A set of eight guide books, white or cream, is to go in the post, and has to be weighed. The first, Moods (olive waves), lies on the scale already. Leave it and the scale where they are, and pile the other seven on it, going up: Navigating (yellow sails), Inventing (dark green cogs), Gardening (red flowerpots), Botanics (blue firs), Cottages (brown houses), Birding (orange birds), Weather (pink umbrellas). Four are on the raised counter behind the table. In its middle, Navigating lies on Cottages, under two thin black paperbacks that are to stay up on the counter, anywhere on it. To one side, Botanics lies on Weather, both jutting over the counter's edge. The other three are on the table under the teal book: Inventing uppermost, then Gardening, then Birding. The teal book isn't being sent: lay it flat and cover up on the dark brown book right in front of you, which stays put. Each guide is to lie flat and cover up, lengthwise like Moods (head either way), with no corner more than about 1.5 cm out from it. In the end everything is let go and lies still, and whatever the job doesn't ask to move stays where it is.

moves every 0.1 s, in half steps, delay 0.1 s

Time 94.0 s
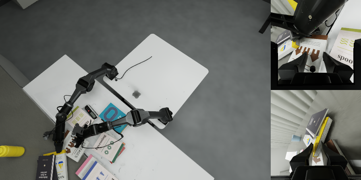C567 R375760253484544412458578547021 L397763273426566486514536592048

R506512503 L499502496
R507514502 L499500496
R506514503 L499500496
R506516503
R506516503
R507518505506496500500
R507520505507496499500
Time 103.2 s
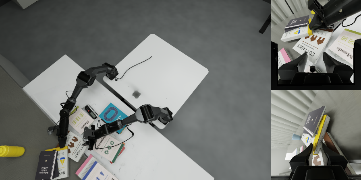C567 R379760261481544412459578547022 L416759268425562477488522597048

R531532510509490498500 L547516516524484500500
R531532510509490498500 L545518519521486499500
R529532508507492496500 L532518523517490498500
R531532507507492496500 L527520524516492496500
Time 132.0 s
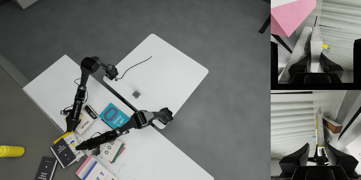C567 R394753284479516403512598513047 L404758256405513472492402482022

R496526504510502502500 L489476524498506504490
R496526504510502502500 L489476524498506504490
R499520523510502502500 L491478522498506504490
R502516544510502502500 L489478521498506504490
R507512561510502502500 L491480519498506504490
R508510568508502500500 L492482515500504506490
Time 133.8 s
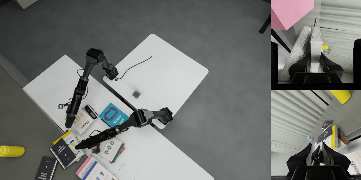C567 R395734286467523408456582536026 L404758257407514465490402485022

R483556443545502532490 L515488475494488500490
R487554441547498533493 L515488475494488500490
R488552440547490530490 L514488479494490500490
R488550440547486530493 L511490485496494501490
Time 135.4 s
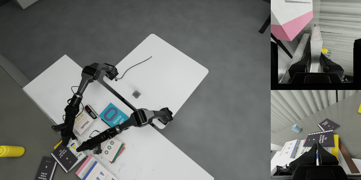C567 R391744262473544414423544547000 L407757253410515459490401487022

R501526504510498499500 L499494501
R501524504509498498500 L499494501
R501524504509498498500 L499496501
R503524506510498499500 L499496501
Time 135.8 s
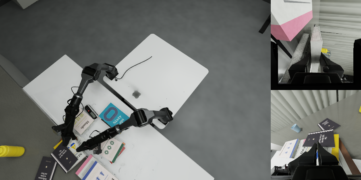C567 R391744262474545414423544547000 L406757253410514459490401487022

R503522506507498499500
R501516504
R500510503
R500510503
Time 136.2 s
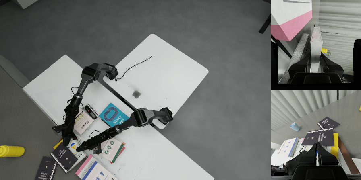C567 R391746262474546415422542547000 L406757253410514459490401487022

R501508501
R501506501
R501504501
hold
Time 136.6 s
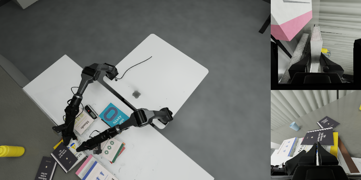C567 R392747263475547416423542547000 L406757253410514459490401487022

hold
hold
hold
R504504496505494506500
R507512490511486509500
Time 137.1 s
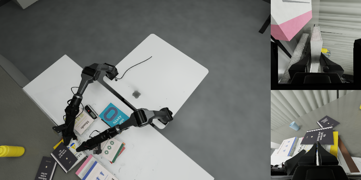C567 R392747263475548416422542547000 L406757253410514459490401487022

R512516489515482513500
R513514488515480513500
R509506492509486510500
R506504495507490507500
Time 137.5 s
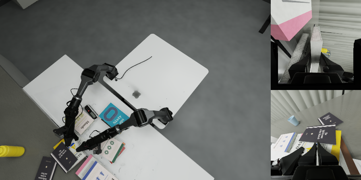C567 R393751261480553418416534542000 L406757253410514459490401487022

R504504496503494506500
R503510497504496504500
R503516497504496504500
R506520497504496504500
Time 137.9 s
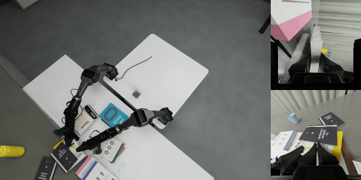C567 R393751261481554418414531541000 L406757253410514459490401487022

R506518497506496503500
R506518497
R503518497
R503516497
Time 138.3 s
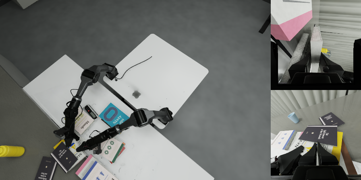C567 R393751261481554418413530540000 L406757253410515459490401487022

R504516499
R504516499
R504514499
R504514499
R504510502
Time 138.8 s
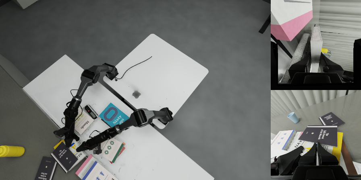C567 R393752261481554418413530540000 L406757253410515459490401487022

R503510503
R501510501
R501510501
R503510503
R503510503
R501508501
R501508501
R501508501
R501508501
R501508501
R501506501
R501506501
R501506501
R501506501
R501506501
R501506501
R501506501
R501506501
R501506501
R501504501
R501504501
R501504501
R501504501
R501504501
R498506491
R492506483503502497500
R488506475
R486508470
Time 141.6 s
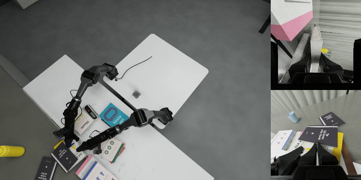C567 R393752259481556419414530541000 L406757253410515459490401487022

R483506470499504501500
R482506468
R482506468497504506500
R481504471497502508500
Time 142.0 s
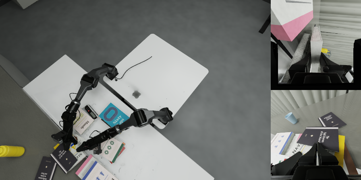C567 R390753255480556419414530542000 L407758253410515459490401486022

R480504472495502510500
R480504472494502511500
R477504472491504514500
R477504472489504515500
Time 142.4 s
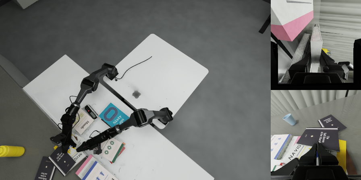C567 R388753251477553419413527542000 L407758253410515459490401486022

R476504474489504515500
R476502476491504514500
R475502479492502512500
R475504482493502510500
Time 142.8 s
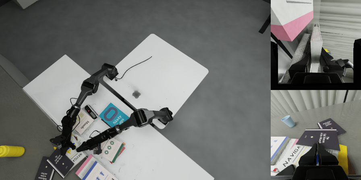C567 R386754248473549417412523542000 L407758253410515459490401486022

R477502483490502509500
R478502485490502509500
R478502488491502508500
R482502492493502507500
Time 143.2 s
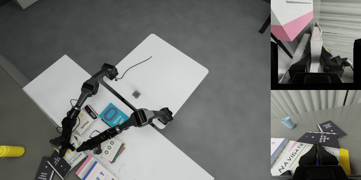C567 R384754246472545415412522541000 L407757253410515459490401486022

R485502495496502504500
R486502497
R485502498
R486502499
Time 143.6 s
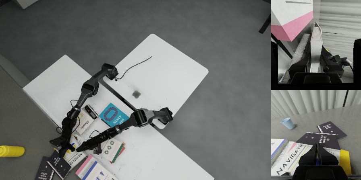C567 R384754246471544415412522541000 L407757253410515459490401486022

R486502499
R486502499
R486502499
R486502499
R486502499
R486502499
R486502499
R486502499
R480504496494502505500 L497500500
R473504492491504508500 L496500498
R469506490487506509500
R468506492485506511500
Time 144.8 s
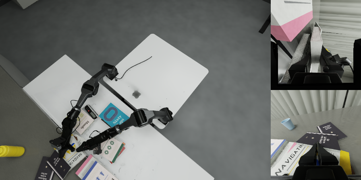C567 R383754245470541414411521541000 L406757253410515459490401487022

R472506496490506509500
R477506499495504507500
R480506502 L503500506500496500490
R481506503 L508500514503494500490
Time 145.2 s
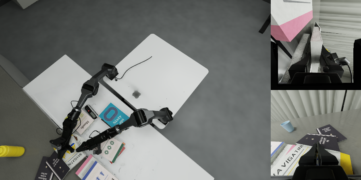C567 R382754244468537413411521541000 L406757253410515458490401487022

R481496503 L512500519500492500490
R481486503497502503500 L515498522500490500490
R483474508 L516496523499492499490
R484464512 L515496522500492500490
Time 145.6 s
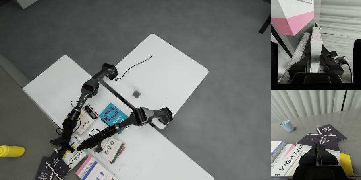C567 R382755244468538413411521541000 L407757255413515454491401486022

R485456514496502504500 L515496519
R484458512496504504500 L511496515
R484452512494504505500 L509496513500498500490
R482446513491504505500 L508496512
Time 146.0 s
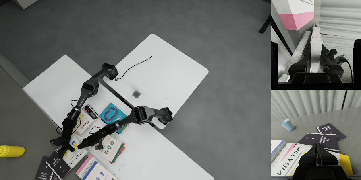C567 R383755245469541414412521542000 L408757257414515452490401486022

R482440513490502507500 L511496512500496500490
R484436512490502507500 L512496510
R483430511488502508500 L511496509501496501490
R481428509487504507500 L510496507
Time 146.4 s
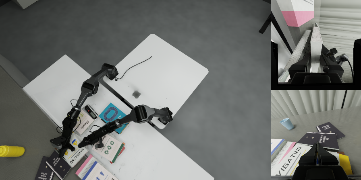C567 R383755246469543415412520542000 L409757259414516451490402486022

R480428508486504508500 L508496503
R480428505484504506500 L507496502
R480428505483504508500 L507496502
R480428505483504508500 L507496502
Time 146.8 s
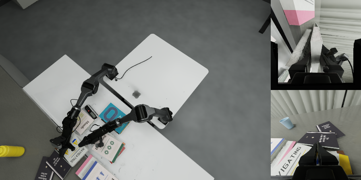C567 R383755247470544415412520542000 L409757260415516450490402485022

R479428503483504508500 L506496500
R479428503483504508500 L504496499
R480432502483504508500
R484442501486502508500
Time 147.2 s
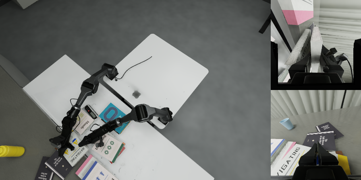C567 R382752248468542415412520543000 L410754260414514450492401487022

R492456500488502505500 L501512499
R499470499493500504500 L500520500
R503478497 L500524500503500494490
R504482496 L500524500502500493490
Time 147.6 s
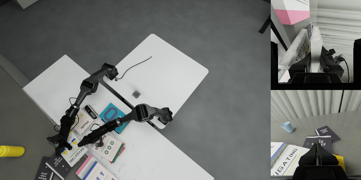C567 R380749248467539414412520543000 L410752260414511450495401487022

R504482496 L500524500502500493490
R504484496 L500524500502500493490
R503488497 L500522503503500494490
R504494499 L498522504503502494490
R504496499 L497520506503502494490
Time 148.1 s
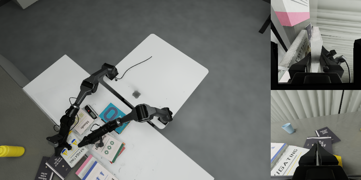C567 R380748248467538414412520543000 L410752259415511449495401487022

R504496499 L497518506503502494490
R504498499 L497516506
L498512504
L500506503
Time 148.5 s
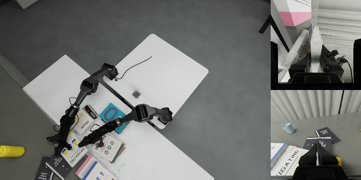C567 R380747247467537413412520543000 L410754260415514449493401486022

hold
hold
hold
hold
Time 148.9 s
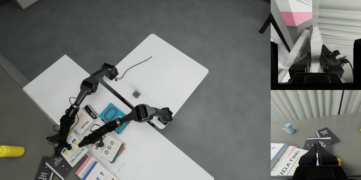C567 R380747248467537413412520543000 L410755260415514450492401486022

hold
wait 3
R496476517500500500514 L499498501
R494452535500500500510 L497500500
R494432549501500501506
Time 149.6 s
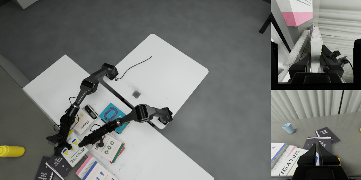C567 R381745249467538414412519542011 L410755260415514450492401486022

R489432565501498501509
R486450576504498502510
R485468581507496502506
R486488553
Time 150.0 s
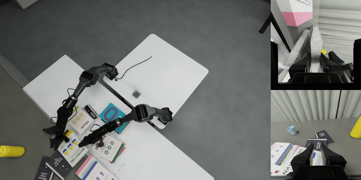C567 R380733261467538413411517541019 L410755260415514450492401486022

R488496555506498500511 L499486501
R487504563506498500511 L498472504
R485508579507498499506 L500460506
R485508557 L501460504
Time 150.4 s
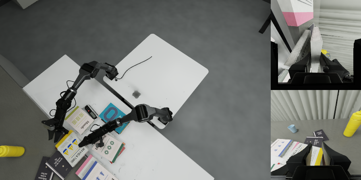C567 R378729272468539414410515540030 L410755260415516450490402485022

R485508557504498499512 L500456524
R487512563507496499512 L501458543499498501490
R487516577510496499507 L499458558
R491518555507496496500 L501466545
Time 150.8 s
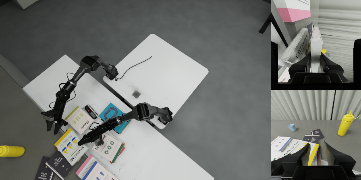C567 R376725283466538414409511540041 L410751265416516449490402485022

R496526555509494495511 L501472545501500501490
R502536561510492493511 L501476548501498501490
R502542577513490493506 L501480554503496500490
R503540554510492491500 L500482544
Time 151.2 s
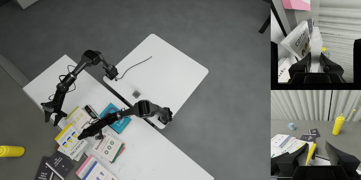C567 R374723295465537414409507540052 L410749273416518448490402483022

R505542553510490491510 L498484548501500499490
R509550557512490489510 L498484554501500499490
R511558571513488488506 L496486561502500496490
R512554549510488488500 L497486549
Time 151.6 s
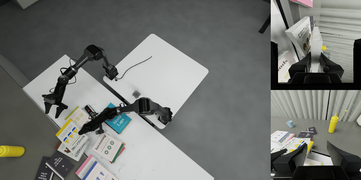C567 R373723307464539415408503540061 L410748280418520446489403480022

R514554547509488486510 L493488555500504497490
R516556553509486486509 L493488561500504497490
R517560566511486485505 L492488568502504496490
R518554543506486483500 L492492556500506497490
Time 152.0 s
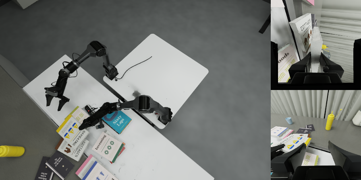C567 R372724320463540416408499540070 L410747287420521444489403478022

R518554543506484483510 L490498560502508496490
R519556550505484482510 L489502565500508494490
R520560563506482480505 L487500574502508493490
R521554541504484480500 L485504563499510493490
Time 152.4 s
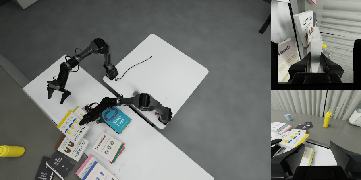C567 R372726332463542417408495539080 L410745295422523442490404475022

R522552539502482479510 L483508567499512493490
R524552546502482479510 L481510571499512493490
R523552560502482479505 L483510579499512493490
R524548538500482476500 L482510569499514493490
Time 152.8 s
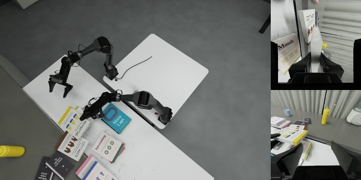C567 R372728344462545419408491537089 L411745302424527441488405472022

R525546536497480476510 L479526560499516493490
R527546538497480476510 L477538549500518494490
R526544544495480477506 L477546546500518494490
R528540534493480474500 L478544542500518494490
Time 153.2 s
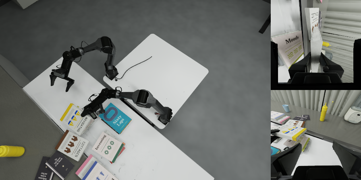C567 R372730355462547420408487536098 L411749307425530441486406470022

R528536512490480474500 L479530539499518496490
R526534493488482473500 L477530534497518497490
R523530481488482473500 L476530527497518500490
R522528477486484473500 L475532523497518500490
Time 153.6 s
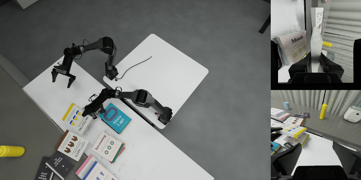C567 R373731359463548421407486535098 L411754308426533441485407468022

R521528475486484473500 L476524524494518500490
R521528475486484473500 L478524523493520498490
R519526477487486474500 L478526523494520497490
R516522482491488478500 L478528520494520497490
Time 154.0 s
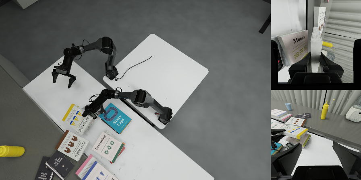C567 R374732358467547418406492533098 L410756309426532441486406468022

R515514486494490484500 L478530523494520497490
R513506491496492490500 L478532523494520497490
R509500495499496496500 L478528523494520497490
R506498497 L479522522494520497490
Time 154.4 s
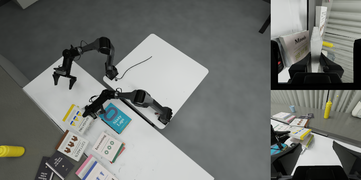C567 R375734357473547416404499530098 L410759309426531441486406468022

L481516523496520496490
L481514523496520496490
L481514523496520496490
L481512523496520496490
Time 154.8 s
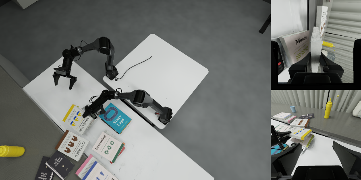C567 R375734357473547416405499530098 L409760309425531442485406468022

L485512522497516497490
L489510518497512497490
L495506510499506499490
L498502504
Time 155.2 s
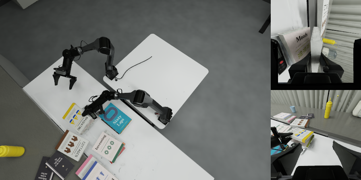C567 R375734357473547416405499530098 L407761311422532447482406471022

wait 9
L493510490
L486520485499500499490
L485522484
L486518488
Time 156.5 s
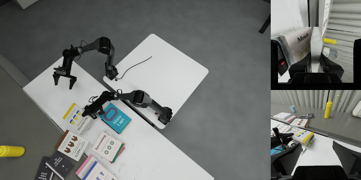C567 R375734357473547416405499530098 L407765309422533446480406472022

L489508497
L491504502
L493504504
L493508504
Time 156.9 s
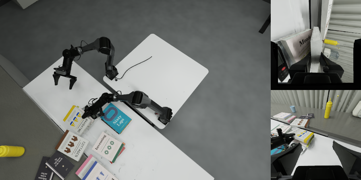C567 R375734357473547416405499530098 L406767308423532446480406472022

L494518505504502499504
L495524507507504496500
L495528507509504492514
L495534507512504489509
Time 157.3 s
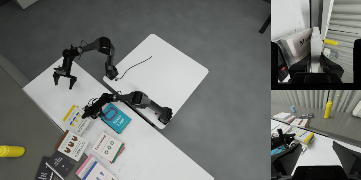C567 R375734357473547416405499530098 L405767308422532446481406471025

L497538508513504488520
L498542507515504486514
L509536519512504489509
L518532532507504490500
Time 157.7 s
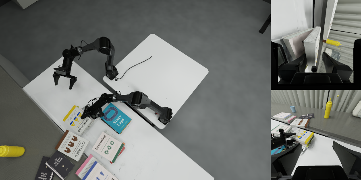C567 R375734357473547416405499530098 L405770308423538448478409466045

L525526539505502493500
L532522547506502495500
R508506485507498496500 L536516548506502495500
R516512467513498491500 L538514547506502495500
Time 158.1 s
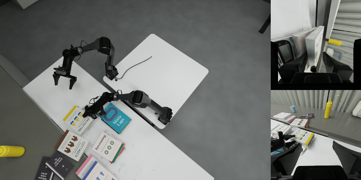C567 R376734356474548416404499529098 L409771314423539449477409465046

R522516453522500488495 L540504526499514496507
R521518448525502488495 L542500505495528494507
R521520446524506491493 L543504493492540491510
R518522443526510493500 L541506492489546488507
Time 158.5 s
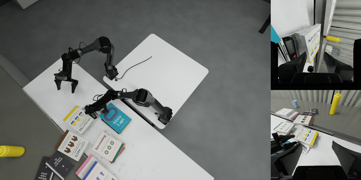C567 R382736347482559422403503525092 L414765316417536457475408471055

R514524438524514497494 L541508492489546488509
R511524438521516499500 L543508493489546488506
R505520441515516505494 L555518480492536486509
R501514445511516509500 L569526466494524484506
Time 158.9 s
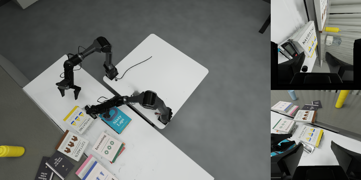C567 R389740336483570431404505528085 L420759314409534478468406486066

R493508454508514512500 L567532460496514484500
R489504456502514514500 L567538452501500486500
R488502454501514516500 L569544445502488487500
R488498451498514518500 L573548438503482486500
